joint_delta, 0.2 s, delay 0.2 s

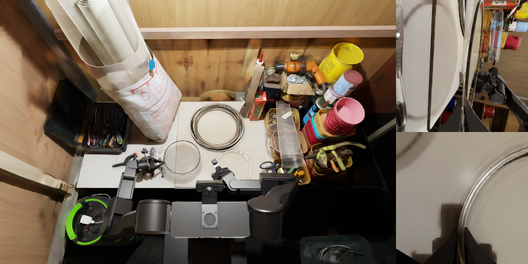R joints -34 33 90 -119 -39 -58 61, 286 -74 22, 33 19 -92, 50 -86 0, 7. L joints -1 -38 -7 85 115 -3 -72, 347 247 75, 23 -94 -24, 10 -23 97, 1. Camera -99 32 1330, 46 1 -89, 0 -100 -1

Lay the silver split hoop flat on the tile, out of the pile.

R507505504497508494501493 L500500500500500500500499
